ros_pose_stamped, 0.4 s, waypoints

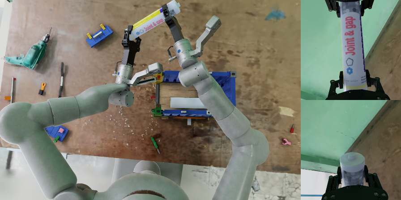R 680 33 338, 88 43 -21, 3 -49 -87, 47. L 614 152 270, 100 -3 4, 2 -48 -88, 46. Camera 265 32 1150, 12 2 -99, 16 -99 0
right_pose: {position: {x: 0.6798, y: 0.0333, z: 0.3376}, orientation: {x: -0.738, y: 0.248, z: -0.446, w: 0.442}}
right_gripper: {position: 0.0468}
left_pose: {position: {x: 0.6137, y: 0.1523, z: 0.2700}, orientation: {x: -0.590, y: 0.361, z: -0.627, w: 0.358}}
left_gripper: {position: 0.0460}

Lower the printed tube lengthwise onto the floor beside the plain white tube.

right_pose: {position: {x: 0.6798, y: 0.0334, z: 0.3376}, orientation: {x: -0.738, y: 0.249, z: -0.446, w: 0.442}}
right_gripper: {position: 0.0000}
left_pose: {position: {x: 0.6137, y: 0.1523, z: 0.2697}, orientation: {x: -0.590, y: 0.361, z: -0.627, w: 0.358}}
left_gripper: {position: 0.0593}
